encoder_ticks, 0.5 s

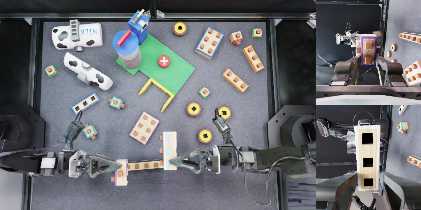R joints 18 -13 57 28 -42 68, -64 -50 213, 0 99 -14, 2 -14 -99, 31. L joints -27 -8 66 -32 -59 -73, -80 96 184, 0 -100 -4, 0 4 -100, 31. Camera 2 -9 844, 12 0 -99, 0 -100 0
2258,1903,2691,2368,1570,2818,31,1736,1957,2796,1687,1374,1217,31

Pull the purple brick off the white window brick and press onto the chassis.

2152,1613,2712,2263,2073,2920,0,1732,1947,2799,1691,1367,1219,0
